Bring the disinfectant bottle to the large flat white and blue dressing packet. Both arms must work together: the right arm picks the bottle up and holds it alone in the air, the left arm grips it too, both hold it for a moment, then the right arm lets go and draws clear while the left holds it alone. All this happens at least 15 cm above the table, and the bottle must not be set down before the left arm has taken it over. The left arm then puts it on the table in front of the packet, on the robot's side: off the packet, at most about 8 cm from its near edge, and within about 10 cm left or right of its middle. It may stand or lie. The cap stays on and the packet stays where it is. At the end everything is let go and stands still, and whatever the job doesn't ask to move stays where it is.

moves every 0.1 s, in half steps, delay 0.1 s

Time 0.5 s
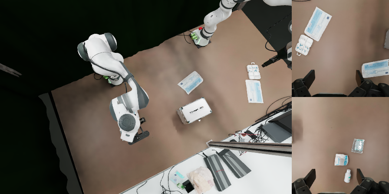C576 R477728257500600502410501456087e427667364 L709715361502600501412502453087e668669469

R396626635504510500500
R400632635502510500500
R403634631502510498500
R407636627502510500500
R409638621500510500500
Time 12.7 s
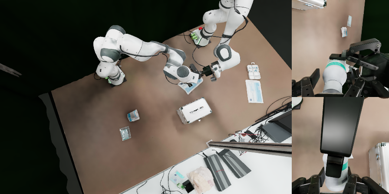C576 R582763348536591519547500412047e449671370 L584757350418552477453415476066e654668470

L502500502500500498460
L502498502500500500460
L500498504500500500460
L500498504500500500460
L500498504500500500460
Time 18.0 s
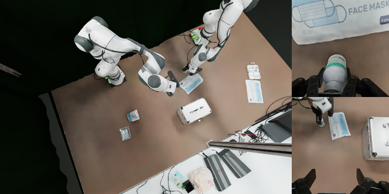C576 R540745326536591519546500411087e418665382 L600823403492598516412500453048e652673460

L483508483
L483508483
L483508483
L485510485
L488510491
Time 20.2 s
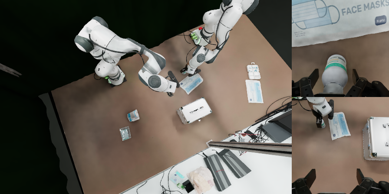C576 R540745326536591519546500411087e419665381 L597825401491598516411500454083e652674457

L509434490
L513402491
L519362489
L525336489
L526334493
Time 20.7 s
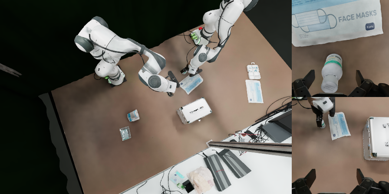C576 R540745326536591519546500411087e419665381 L597815397490598515412499452087e651672462

L526342499500506498500
L522378507500506498500
L515412513
L511448519504506500500
L507472520506504502500
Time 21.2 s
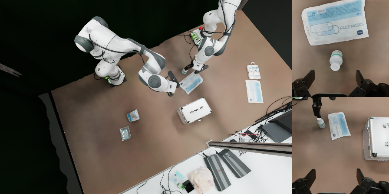C576 R540745326536591519546500411087e419665381 L600792393493599513412500452087e648667478

L505484520506504502500
L505486518506504504500
L505486518504504504500
L503486518504504502500
L505486514
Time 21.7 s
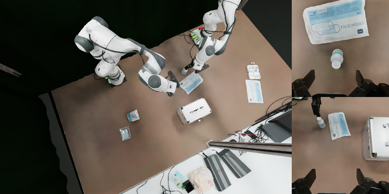C576 R540745326536591519546500411087e419665381 L600791394492599514412500452087e648666480

L503488512
L502492508
L502498504
L502502502
L504506502
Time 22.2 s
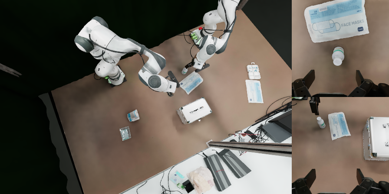C576 R540745326536591519546500411087e419665381 L600789395492599515411500454087e647666482

L504506502
L502506500
hold
hold
hold
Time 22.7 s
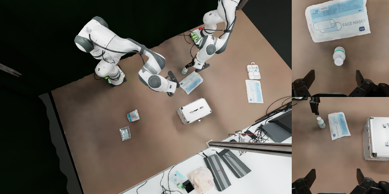C576 R540745326536591519546500411087e419665381 L601789396492599515411500454087e647666483

hold
hold
hold
hold
hold
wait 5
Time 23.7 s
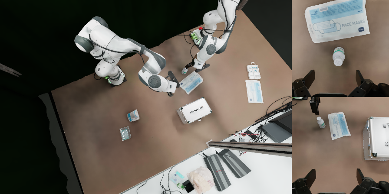C576 R540745326536591519546500411087e419665381 L601789395492599515411500454087e647666483

hold
hold
hold
hold
hold
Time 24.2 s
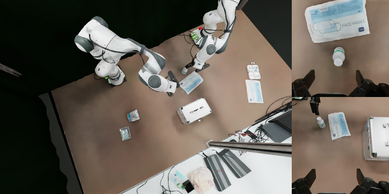C576 R540745326536591519546500411087e419665381 L601789395492599515411500454087e647666483

done
